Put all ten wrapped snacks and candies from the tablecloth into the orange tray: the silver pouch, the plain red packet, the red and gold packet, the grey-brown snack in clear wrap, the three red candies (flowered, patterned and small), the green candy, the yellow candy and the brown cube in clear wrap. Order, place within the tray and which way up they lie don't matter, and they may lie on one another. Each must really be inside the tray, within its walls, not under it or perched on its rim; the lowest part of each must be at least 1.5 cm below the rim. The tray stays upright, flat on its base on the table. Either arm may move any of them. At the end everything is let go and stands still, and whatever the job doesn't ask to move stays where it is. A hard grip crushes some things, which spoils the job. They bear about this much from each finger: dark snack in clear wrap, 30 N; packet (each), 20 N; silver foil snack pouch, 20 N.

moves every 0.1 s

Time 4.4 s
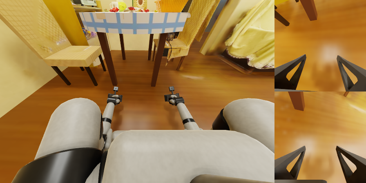C547 R587659383515565574598478500089e575605266 L443660381485568572598520501089e456605265

R500493500e500493500 L500493500e500493500 B500500501
R499486500e500486500 L502483503e500486501
R499479501e501481500 L502476503e500481501
R500478501e500479501 L502475503e500479501
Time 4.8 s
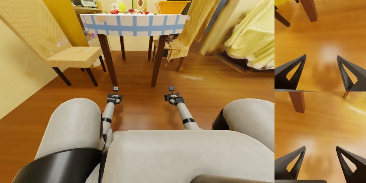C546 R587657386515565574598478499089e575604269 L443659384486568572598520500089e455604269

R501479500e500477501 L501475502e500476501
R499478501e500477501 L501475502e500477501
R499478501e501478500 L501476503e500478501
R500478501e501478500 L501476503e500478501
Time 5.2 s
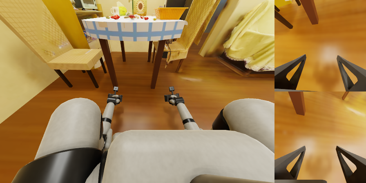C546 R585656382516566574598478499089e571603266 L441658382486568572598520500089e452602266

R500477501e500478500 L501476503e500478501
R499477501e500478500 L501475503e500478501
R499478501e501478500 L501475503e500478501
R500478501e501478500 L501475503e500478501
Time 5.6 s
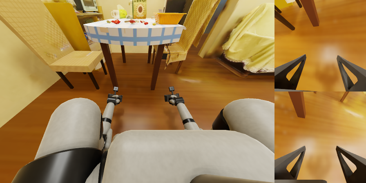C546 R588660379515566574598478499089e576607262 L444662377486568572598520501089e457606262

R500478501e500479500 L502475503e500478501
R500478501e500479500 L502475503e500478501
R499478501e501478500 L501474503e500478501
R499478501e501478500 L501474503e500478501
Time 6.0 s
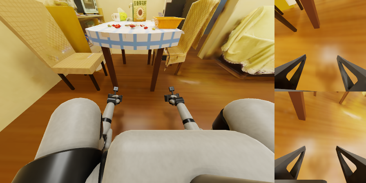C547 R585655381516566574598478498089e571601264 L441656381487568572598520499089e452601266

R500477500e501478500 L502475503e500478501
R500477501e500479500 L502475503e500478501
R500477501e500478500 L502474503e500478501
R499478501e501478500 L501474503e500478501
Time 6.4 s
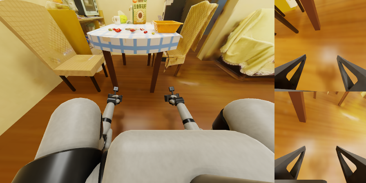C546 R591655384515566574598478499089e578601267 L447656383486568572598520500089e459601267

R500478501e501478500 L501475503e500478501
R500477501e500478500 L502475503e500478501
R499477501e500479500 L502475503e500478501
R499477501e501478500 L502474503e500478501
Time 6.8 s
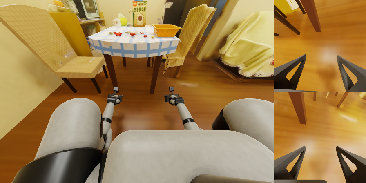C546 R588657387515566574598478499089e576603270 L444658385486568572598520501089e457603270

R500477501e501478500 L501474503e500478501
R500477501e501478500 L502475503e500478501
R499477501e500479500 L502476503e500478501
R499477501e500479500 L501475503e500478501
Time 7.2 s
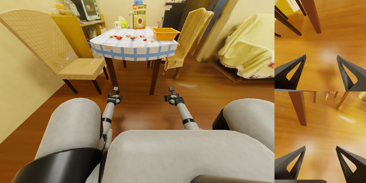C546 R591660381516566574598478498089e577606265 L447661382487568572598520499089e458606266

R499477501e501478501 L501475503e500478501
R500478501e501478501 L502474503e500478501
R500477501e500478501 L502475503e500478501
R499477502e500479500 L502475503e500478501
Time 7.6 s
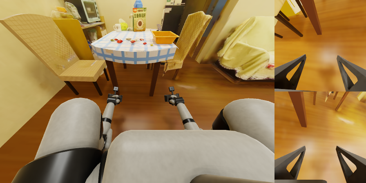C547 R589658377515566574598478499089e577604261 L445659376486568572598520500089e457603261

R499477502e501478501 L502475503e500478501
R500477501e501478500 L501475503e500478501
R500477501e501479500 L501474503e500478501
R499477501e500479500 L502475503e500478501
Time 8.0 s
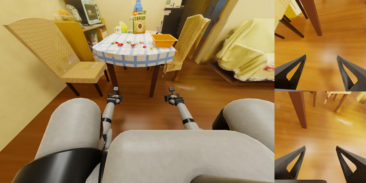C546 R587657383515566574598478499089e574604266 L443659382486568572598520500089e455603266

R499478501e500479500 L501475503e500478501
R499478501e501478500 L502475503e500478501
R500477501e501478500 L502475503e500478501
R500476502e501478500 L501474503e500478501
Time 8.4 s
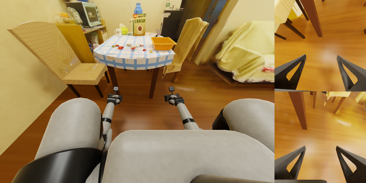C546 R586656384515566574598478499089e573602267 L442657383486568572598520500089e453602268

R499477502e500478500 L501475503e500478501
R499477501e500478500 L502475503e500478501
R499478501e501479500 L502474503e500478501
R500477501e501478500 L502475503e500478501
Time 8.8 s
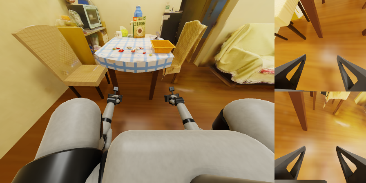C547 R590659382514566574598478501089e579605265 L446660378485568571598520502089e460604263

R500477501e501478500 L501475503e500478501
R499477501e500478500 L501475503e500478501
R500477501e500479500 L502475503e500478501
R500477501e500479500 L502475503e500478501
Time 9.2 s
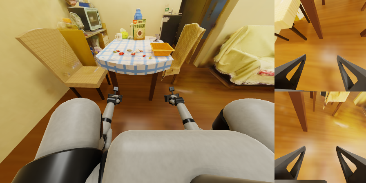C546 R590660381516566574598478499089e576607265 L446662381486568572598520500089e457606266

R499478501e501478500 L502475503e500478501
R500477501e501478501 L501474503e500478501
R500476502e501478500 L501474503e500478501
R499477501e500478500 L501476503e500478501
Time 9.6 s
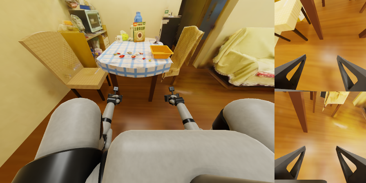C546 R589653379515566574598478499089e577599262 L445654378486568572598520500089e458599262

R499478501e500479500 L501476502e500478501
R499478501e501478500 L502476502e500478501
R500477501e501478500 L501476502e500478501
R500477501e501478500 L501475502e500478501
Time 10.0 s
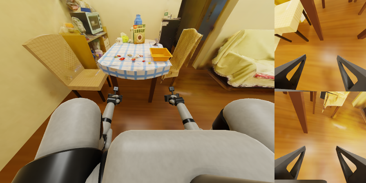C546 R590659383515566574598478499089e577605266 L446660382486568572598520500089e458605267

R499477501e500479500 L501476502e500479501
R500483502e500485500 L501482502e500485501
R499491501e501491501 L501489502e500491501
R500496501e501496500 L501494502e500496501
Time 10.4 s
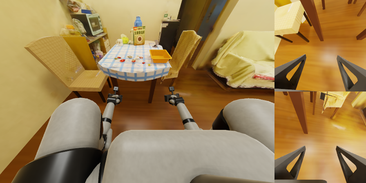C546 R585659385515566574598478499089e572605269 L441660384486568572598520500089e453605269

R500497501e500498500 L501496502e500497501
R499497501e500498500 L501496502e500498501
R499497501e500498500 L501496502e500498501
R500498501 L501497502
L500498501
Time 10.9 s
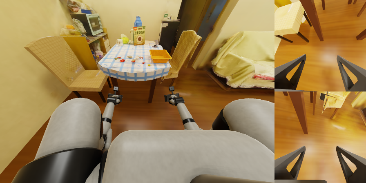C546 R585658386515565574598478499089e572605269 L441660384486568572598520500089e453604269

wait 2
R500493500e500492500 L500492500e500492500
R500486500e500485500 L500485500e500485500
R500480500e500480500 L500480500e500480500
R500478500e500479500 L499479500e500479500
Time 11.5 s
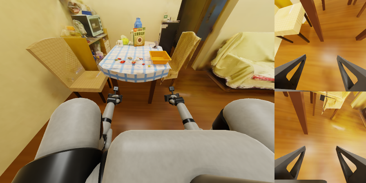C546 R586658383515565574598478499089e574605266 L443660383486568572598520500089e454605267

R500479500e500479500 L499478500e500479500
R500479500e500479500 L501479500e500479500
R500479500e500479500 L501478500e500478500
R500479500e500478500 L500479500e500478500
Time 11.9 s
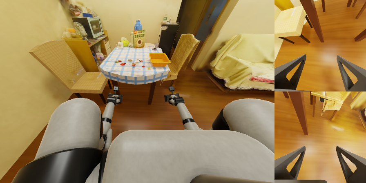C546 R589654381515565574598478499089e576601264 L445655380486568572598520500089e457601264

R500478500e500478500 L499478500e500478500
R500478500e500479500 L500479500e500479500
R500479500e500479500 L500479500e500479500
R500479500e500479500 L500479500e500479500
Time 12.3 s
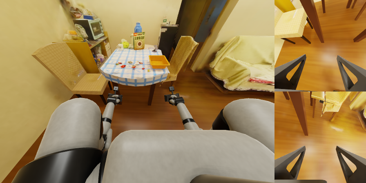C546 R587655383515565574598478499089e575602266 L443656382486568572598520500089e455601266

R500478500e500478500 L500479500e500478500
R500478500e500478500 L500479500e500478500
R500478500e500478500 L501479499e500478500
R500479500e500479500 L501479499e500479500
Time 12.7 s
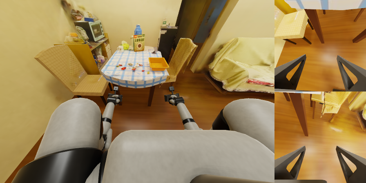C546 R587656384515565574598478499089e574602267 L443657384486568572598520500089e455602268

R500479500e500479500 L499479500e500479500
R500479500e500479500 L499479500e500479500
R500478500e500478500 L501479500e500478500
R500478500e500478500 L501479500e500478500
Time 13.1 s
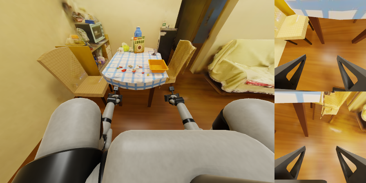C546 R588655383515565574598478499089e576602266 L444656381486568572598520501089e457602266

R500478500e500479500 L500479500e500478500
R500479500e500479500 L499479500e500479500
R500478500e500479500 L499480499e500479500
R500478500e500478500 L500480499e500479500
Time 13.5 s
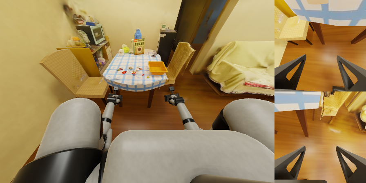C546 R588658381515565574598478499089e575605265 L444659381486568572598520500089e456604265

R500478501e500478500 L500479500e500478500
R500478501e500478500 L500479500e500478500
R500478500e500479500 L500479500e500479500
R500478500e500479500 L500479500e500479500
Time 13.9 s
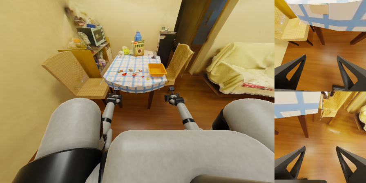C547 R587656381516565574598478498089e573603264 L443657381487568572598520500089e454602265

R500479500e500479500 L500479500e500479500
R500478500e500478500 L500479500e500478500
R500478500e500478500 L501479499e500478500
R500478500e500478500 L501479500e500478500
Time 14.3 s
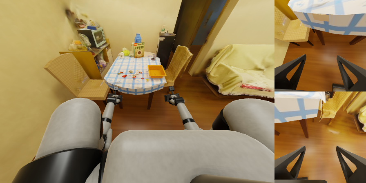C546 R587659381515565574598478499089e575605264 L443659380486568572598520501089e456605264

R500479500e500479500 L499479500e500479500
R501479500e500479500 L499479500e500479500
R500478500e500478500 L501480499e500479500
R500478500e500478500 L501479499e500478500
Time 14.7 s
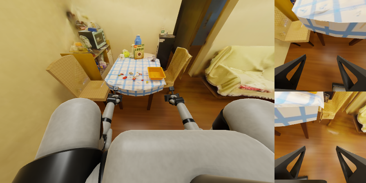C546 R586656382516565574598478498089e572603266 L442657383487568573598520499089e453603267

R500478500e500478500 L500479500e500478500
R500483500e500483500 L500483500e500483500
R500490500e500490500 L499490500e500490500
R500497500e500495500 L499496500e500495500
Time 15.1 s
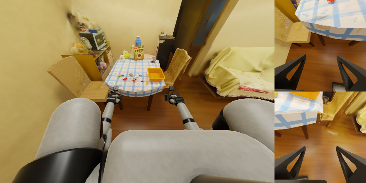C546 R588654384516565575598478499089e575602267 L444656384486567573598520500089e455602268

Re499496501 Le501496500
Re499497500 Le501497500
Re499497500 Le501497500
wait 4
R502494492498499501500 L499492491496503500500
R504489484496497502500 L498485481492507499500
R507482474495495503500 L494472471487512500500
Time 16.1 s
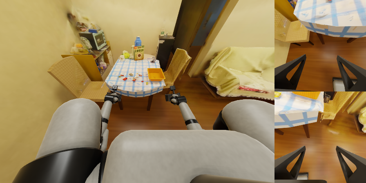C546 R588651380512568572598481502089e579602263 L443650379492574567598519492089e449600265

R511482465492494503500 L492470459482514500500
R512478457490493503500 L489463453480516501500
R512475454489492504500 L487460451478516502500
R513473453489492505500 L483457451478515504500
